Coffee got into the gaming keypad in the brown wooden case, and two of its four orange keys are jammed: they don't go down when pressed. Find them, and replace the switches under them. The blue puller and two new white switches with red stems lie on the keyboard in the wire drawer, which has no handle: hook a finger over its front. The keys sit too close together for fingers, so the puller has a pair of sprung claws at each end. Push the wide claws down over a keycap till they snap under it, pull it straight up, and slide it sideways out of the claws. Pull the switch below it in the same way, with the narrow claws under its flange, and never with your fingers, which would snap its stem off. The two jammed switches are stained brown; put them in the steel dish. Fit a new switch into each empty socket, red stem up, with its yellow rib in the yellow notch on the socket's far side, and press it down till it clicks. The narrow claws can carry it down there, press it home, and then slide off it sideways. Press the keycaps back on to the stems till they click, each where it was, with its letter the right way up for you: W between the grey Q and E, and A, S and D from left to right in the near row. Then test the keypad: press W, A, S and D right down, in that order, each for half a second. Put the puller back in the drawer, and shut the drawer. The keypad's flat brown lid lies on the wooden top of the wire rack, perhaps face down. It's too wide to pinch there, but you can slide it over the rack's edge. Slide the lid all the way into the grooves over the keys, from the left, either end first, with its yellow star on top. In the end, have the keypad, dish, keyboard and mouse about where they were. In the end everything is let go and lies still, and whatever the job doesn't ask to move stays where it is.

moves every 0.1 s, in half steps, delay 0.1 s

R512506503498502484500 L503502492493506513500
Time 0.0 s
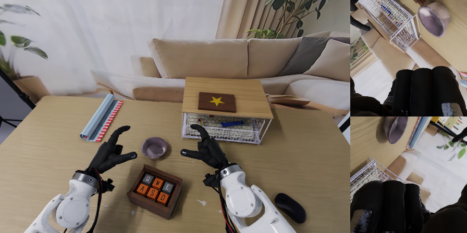C545 R510633352404501527473491404098e577614233 L460631349594506533467499594092e410611223

R525510508497504470500 L506502483487514527500
R529508509499504466500 L510498479485518532500
R527506509500504464500 L512496479485518532500
R527506507498504464500 L514496478487518531500
R525506508499504466500 L516492480487518531500
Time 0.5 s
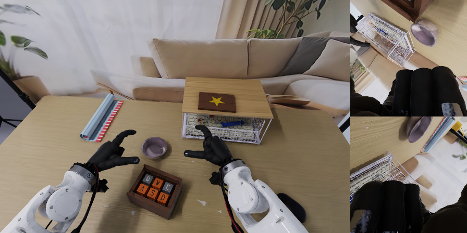C545 R517636354409528530467496406098e581611234 L462633344593532519479506598092e402607224

R525506510499504466500 L518494480485518532500
R525508510498504464500 L518492480487518529500
R527506509498504464500 L518492480487518529500
R525506508498504464500 L518494478487518531500
R525506510498504464500 L518492480487520531500
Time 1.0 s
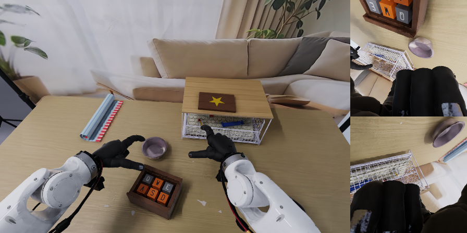C545 R524640356424556533463505407098e586608238 L466634338581559498491516598092e394602231

R525506510499504466500 L520494478487520529500
R527508509499504466500 L518496480487518529500
R525508510498504464500 L518498478487518531500
R525508510498504464500 L516498478487520531500
R525508510499504466500 L516498478487520529500
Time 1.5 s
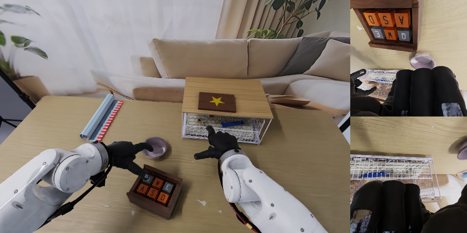C545 R532642358448578535462516409098e590605245 L470635331559577476501529596092e392598244

R527512509498506464500 L514498478487518529500
R527512511498506464500 L514500477487520529500
R525512512498504464500 L512502479487520529500
R527512511499504466500 L508504481489518529500
R517506506498502480500 L507500489494512517500
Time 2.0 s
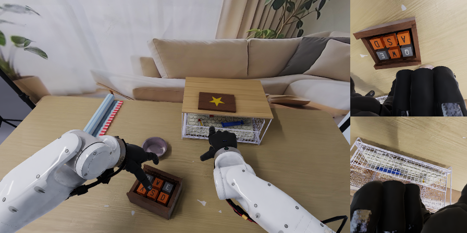C545 R540646361480591535465527410098e590603253 L472636324528585456507544589092e396595258

R506502503499500494500 L505502489494512517500
Re491510491 L499506486490514521500
Re489512489 L503504488492512517500
R500504498 L501504494495508515500
L499508492495508513500e503478530
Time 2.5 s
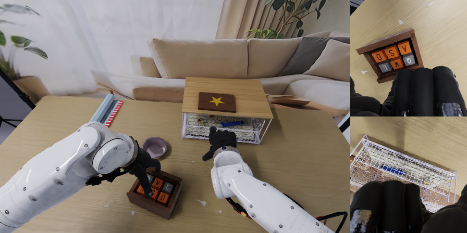C545 R540646361482592535466528410098e589603254 L472637321512585449509551586092e399594266

L501510492493510513500e499474530
L493510495495508515500
L498506496497506510500
Re491510491
Re491510493 Le497490508
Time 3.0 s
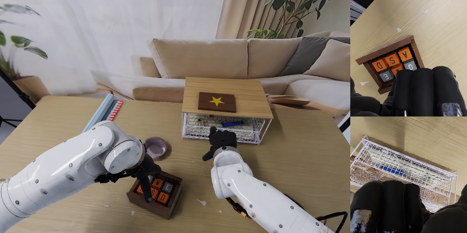C545 R540646361483592535466528410098e589603254 L472639319500583445509555583092e401591271

Le497490506
hold
hold
hold
hold
hold
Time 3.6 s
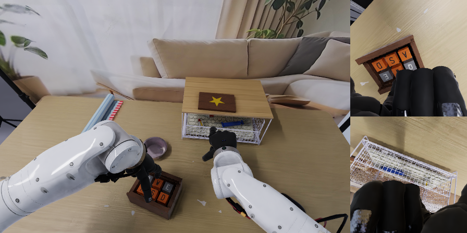C545 R540646361483592535466528410098e588604253 L472639319500583445509555583092e400590272

hold
R502502522 L504526500
R505506546 L506550499
R508502559 L503548494
R508502559 L501532492
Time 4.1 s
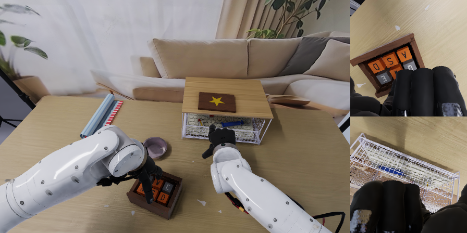C545 R541647366483592535467527410098e585604256 L472645320500584445508555583092e401591271

R508502559 L500522496e494494503
R508502559 L499524494e494492503
R506516540 L496514498
R504530516 L496510496
R502542502 L495510494
